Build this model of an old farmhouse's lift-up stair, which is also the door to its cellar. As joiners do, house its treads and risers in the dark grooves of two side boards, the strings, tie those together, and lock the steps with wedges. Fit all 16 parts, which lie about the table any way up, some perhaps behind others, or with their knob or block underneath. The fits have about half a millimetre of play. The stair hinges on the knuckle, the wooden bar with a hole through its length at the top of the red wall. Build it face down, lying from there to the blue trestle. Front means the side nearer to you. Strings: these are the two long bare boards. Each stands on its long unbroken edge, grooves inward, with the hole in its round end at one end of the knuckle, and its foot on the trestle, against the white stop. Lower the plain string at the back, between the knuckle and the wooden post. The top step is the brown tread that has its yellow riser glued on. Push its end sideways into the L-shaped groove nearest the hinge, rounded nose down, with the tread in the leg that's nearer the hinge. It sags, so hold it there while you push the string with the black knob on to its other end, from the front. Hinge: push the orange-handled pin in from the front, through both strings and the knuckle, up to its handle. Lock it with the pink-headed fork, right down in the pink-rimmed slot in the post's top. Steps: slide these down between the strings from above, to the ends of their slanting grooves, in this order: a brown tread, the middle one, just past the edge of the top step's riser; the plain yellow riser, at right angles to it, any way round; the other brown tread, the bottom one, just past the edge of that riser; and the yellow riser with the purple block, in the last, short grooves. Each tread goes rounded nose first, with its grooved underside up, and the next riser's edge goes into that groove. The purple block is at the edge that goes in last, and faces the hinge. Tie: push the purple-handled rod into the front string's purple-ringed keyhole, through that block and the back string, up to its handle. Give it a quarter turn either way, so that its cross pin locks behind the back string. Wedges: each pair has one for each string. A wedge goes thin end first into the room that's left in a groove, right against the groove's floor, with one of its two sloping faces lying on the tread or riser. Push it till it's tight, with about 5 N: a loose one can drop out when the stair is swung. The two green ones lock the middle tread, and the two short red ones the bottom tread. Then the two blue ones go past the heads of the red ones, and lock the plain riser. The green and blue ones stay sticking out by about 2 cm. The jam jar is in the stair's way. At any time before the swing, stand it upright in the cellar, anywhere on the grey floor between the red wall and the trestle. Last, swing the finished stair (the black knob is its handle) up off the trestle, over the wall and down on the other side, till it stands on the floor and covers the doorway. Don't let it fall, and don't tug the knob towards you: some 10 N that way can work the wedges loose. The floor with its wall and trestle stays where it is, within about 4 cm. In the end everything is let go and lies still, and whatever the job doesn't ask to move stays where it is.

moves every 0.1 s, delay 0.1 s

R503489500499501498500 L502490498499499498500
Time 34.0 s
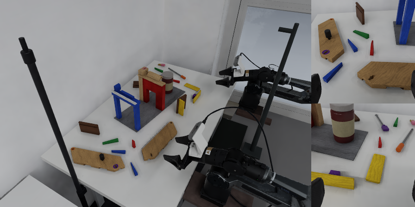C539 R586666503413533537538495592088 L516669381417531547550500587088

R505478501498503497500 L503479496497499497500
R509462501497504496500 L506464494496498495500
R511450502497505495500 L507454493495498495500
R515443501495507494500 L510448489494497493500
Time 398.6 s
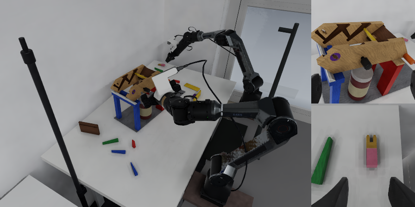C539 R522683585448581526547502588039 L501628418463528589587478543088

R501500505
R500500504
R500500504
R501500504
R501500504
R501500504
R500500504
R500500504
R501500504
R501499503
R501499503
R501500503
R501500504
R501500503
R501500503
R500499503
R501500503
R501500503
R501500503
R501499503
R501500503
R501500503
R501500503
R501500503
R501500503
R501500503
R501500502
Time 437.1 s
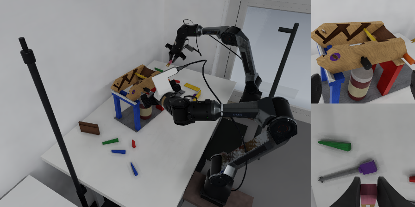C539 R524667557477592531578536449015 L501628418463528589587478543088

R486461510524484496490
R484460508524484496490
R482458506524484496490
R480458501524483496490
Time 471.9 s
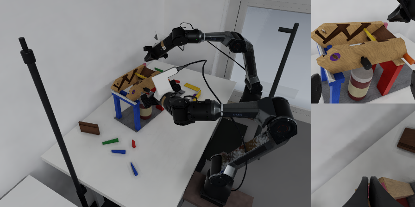C539 R487637500434567532573551545000 L501628418463528589587478543088

R491506495498497503500
R491506495498497503500
R491505495498498503500
R491502495498498503500
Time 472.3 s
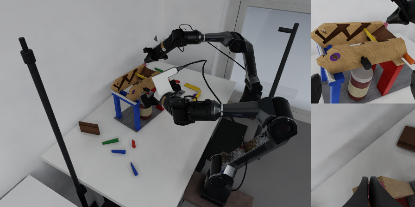C539 R487639500434568532573550546000 L501628418463528589587478543088

R491501495498498503500
R492501495498497503500
R492501495498497503500
R492501495498497503500
R492500495498497503500
R492500494498497503500
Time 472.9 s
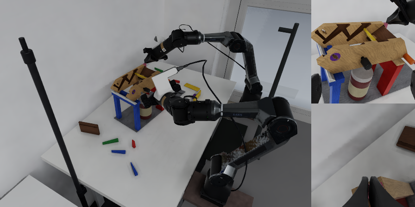C539 R487639500433567532573551546000 L501628418463528589587478543088

R493501495499498502500
R494501495499498502500
R494502495498498502500
R494501495498498502500
R494501495
R494501495
R494501495
R494501495
R494501495
R494501495
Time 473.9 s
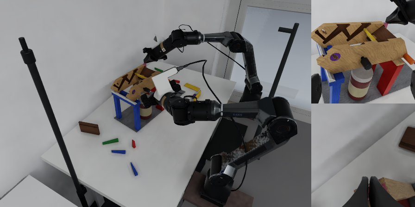C539 R486639500433567532572551546000 L501628418463528589587478543088

R495501496
R496501496
R497501497
R498501497
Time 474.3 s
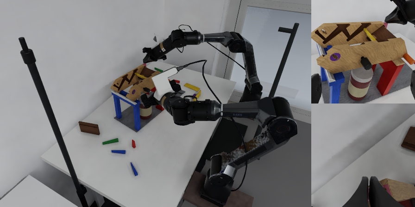C539 R486639500432566531571552546000 L501628418463528589587478543088

R498501497
R498501497
R498502496
R498501496
R498501497
R498501497
R498502497
R499502497
R500501498
R500501498
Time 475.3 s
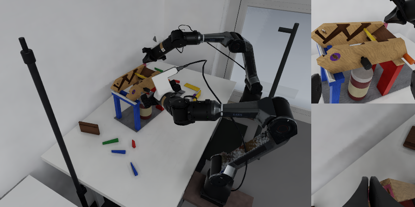C539 R485639499431566530571553547000 L501628418463528589587478543088

R500502498
R500501498
R500502498
R500502498
R500501498
R500501498
R500502498
R501504499
R501507499500500498500
R501510499500500497500
R502512500500501496500
R503515500500501496500
R503517501499501495500
R503517501499501495500
R503516501500501495500
R503516501500501495500
R503516501500501495500
R503516501500501495500
R503516501500501495500
R503515501500501495500
R503515501500501496500
R503514501500501496500
R503514500499501496500
R503514501499501496500
R503514501500501496500
R503514501500501496500
R503514501499501496500
R503514501500501496500
R503514501500501496500
R503514501500501496500
R503516501500501495500
R503518500500501495500
R503518501500501495500
R503518501500501495500
R503518501500501495500
R503518501500501495500
R503518501500501495500
R503517501500501495500
R503516500500501495500
R503516500500501495500
R503516500499501495500
R503516500499501496500
R503516500500501496500
R503516500499501495500
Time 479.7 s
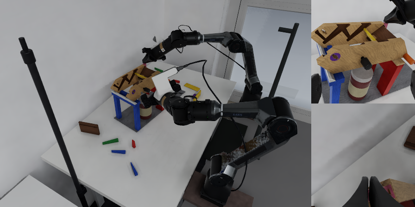C539 R485639499431565530571553547000 L501628418463528589587478543088

R503516500500500495500
R503516500500500495500
R503516500500500495500
R503516500499501495500
R502512500500500497500
R502508500
R501504500500500499500
R501501500
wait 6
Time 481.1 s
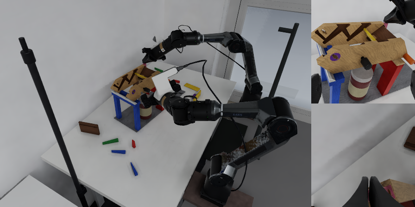C539 R485639499431565530570553547000 L501628418463528589587478543088

hold
R501495501
R501488500
R501483500
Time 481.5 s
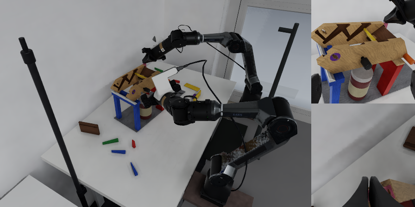C539 R485639499432567530571552547000 L501628418463528589587478543088

R501478501500500502500
R501479500500500503500
R501479500500500504500
R500479501500500505500
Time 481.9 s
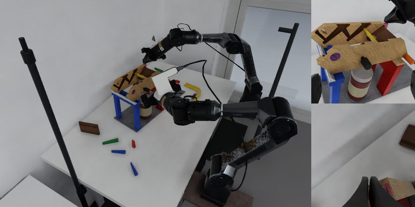C539 R485639499434569530574549547000 L501628418463528589587478543088

R500479501500500506500
R499479500500500506500
R499479500500500506500
R499479500500500506500
R499479501500500506500
R499479500500500506500
R499480501500500506500
R499480500500500506500
R499480500500500505500
R499480500500500506500
R499480500500500506500
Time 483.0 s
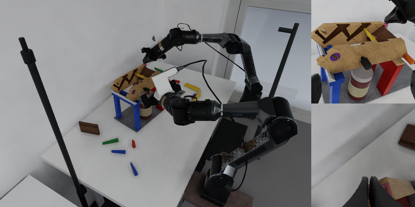C539 R485639499435570530574549546000 L501628418463528589587478543088

R499480500500499506500
R499480500500499506500
R499480500501499506500
R499480500501499506500
R499480500500499506500
R499480500500499506500
R499480500501499506500
R499480500501499506500
R499480500500499506500
R499480500500499506500
R499480500501499506500
R499480500501499506500
R499480500500499506500
R499480500500499506500
R499480500501499506500
R499480500501499506500
R499480500500499506500
R499480500500499506500
R499480500501499506500
R499480500501499506500
R499480500500499506500
R499480500500499506500
R499480500501499506500
R499480500501499506500
R499480500500499506500
R498480500500499506500
R499480500501499506500
R499480500501499506500
R499480500500499506500
R499480500500499506500
R499480500501499506500
R499480500501499506500
R499480500500499506500
R499480500500499506500
R499480500501499506500
R499480500501499506500
R499480500500499506500
R499480500500499506500
R499480500501499506500
R499480500501499506500
R499480500500499506500
R499480500500499506500
R499480500501499506500
R499480500501499506500
R499480500500499506500
R499480500500499506500
R499480500501499506500
R499480500501499506500
R499480500500499506500
R499480500500499506500
R499480500501499506500
R499480500501499506500
R499480500500499506500
R499480500500499506500
R499480500501499506500
R499480500501499506500
R499480500500499506500
R499480500500499506500
R499480500501499506500
R499480500501499506500
R499480500500499506500
R499480500500499506500
R499480500501499506500
R499480500501499506500
R499480500500499506500
R499480500500499506500
R499480500501499506500
R499480500501499506500
R499480500500499506500
R499480500500499506500
R499480500501499506500
R499480500501499506500
R499480500500499506500
R499480500500499506500
R499480500501499506500
R499480500501499506500
R499480500500499506500
R499480500500499506500
R499480500501499506500
R499480500501499506500
R499480500500499506500
R499480500500499506500
R499480500501499506500
R499480500501499506500
R499480500500499506500
R499480500500499506500
R499480500501499506500
R499480500501499506500
R499480500501499506500
R499480500501499506500
R499480500500499506500
R499480500500499506500
R499480500501499506500
R499480500501499506500
R499480500500499506500
R499480500500499506500
R499480500501499506500
R499480500501499506500
R499480500500499506500
R499473500500500504500
R500466501500500503500
R502470506497501501540
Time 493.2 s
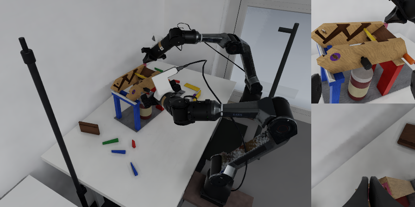C539 R485639499437572530576547545000 L501628418463528589587478543088

R503474511493502502540
R504488519488505503540
R505500524485507504540
R503498519488505505540
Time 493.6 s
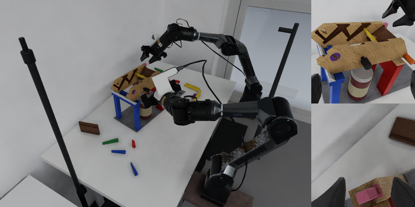C539 R488642504444579525581546536060 L501628418463528589587478543088

R503501519487507506528
R503501519485508508511
R500493514489507509500
R502492516488508510500
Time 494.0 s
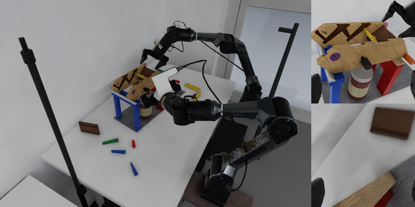C539 R491653511451585518586546521088 L501628418463528589587478543088

R503491517486510511500
R505496516482511512500
R505497516481512512500
R501494508480511514500
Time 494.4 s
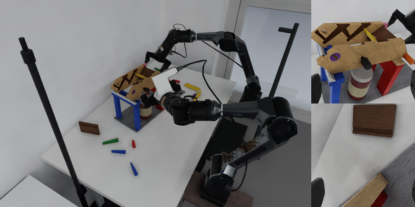C539 R496662516452587509588548502088 L501628418463528589587478543088

R497492502480509516500
R492488495480507519500
R488485491481506521500
R485481493482508523500
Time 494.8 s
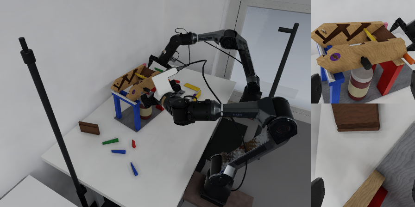C539 R497669516447584494584552484088 L501628418463528589587478543088

R483478496483510524500
R485478505485513523500
R488479513487517522500
R493482522490520519500
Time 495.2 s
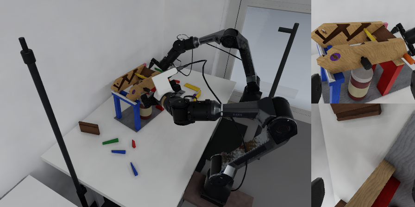C539 R496673514435575486575558468088 L501628418463528589587478543088

R497484527491523517500
R497479522494518513500
R500479521496516510500
R501480519497514509500
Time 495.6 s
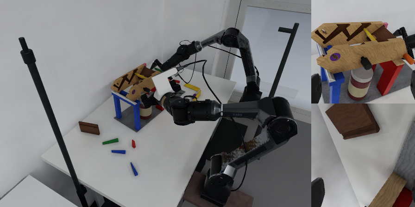C539 R497677520427568493561561450088 L501628418463528589587478543088

R503482519497513508500
R501481517498511507500
R500479515498510507500
R500479512499508507500
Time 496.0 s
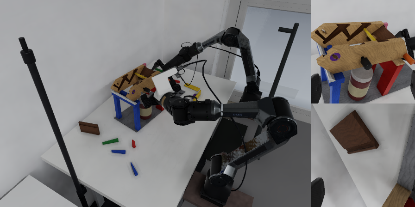C539 R499679524425567500555561443088 L501628418463528589587478543088

R500479510499507506500
R500479510499507506500
R500479509498507506500
R500479509498507506500
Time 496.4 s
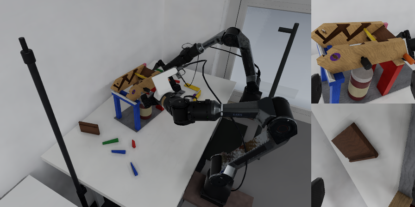C539 R501681527426567503552561440088 L501628418463528589587478543088

R499477508499505506500
R497475506499504506500
R496475504499503507500
R495474503499503507500
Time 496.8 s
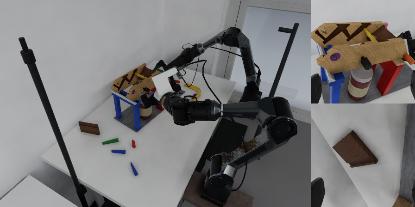C539 R502682528426567505550560437088 L501628418463528589587478543088

R495475503500502506500
R495474503500502506500
R495474502500502506500
R495474502500502506500
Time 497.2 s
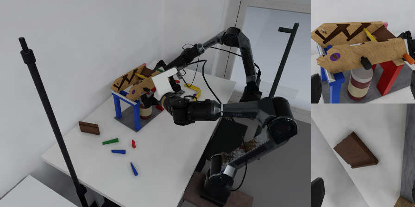C539 R502682528426567506549560437088 L501628418463528589587478543088

R495474502499502506500
R495475501499501506500
R494475501500501506500
R494474502500501506500
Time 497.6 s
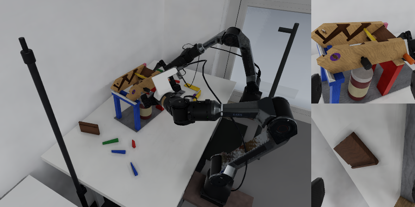C539 R502682528426567506549560437088 L501628418463528589587478543088

R495474503500502506500
R494474502500502506500
R494474502500502507500
R494474502500501507500
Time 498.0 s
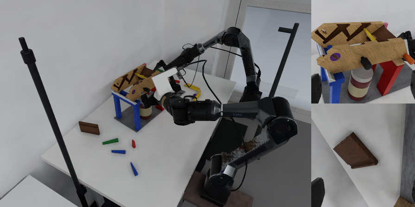C539 R502682528426567506549560437088 L501628418463528589587478543088

R494474501500501506500
R495475501499501506500
R495475502499502506500
R495474502500501506500
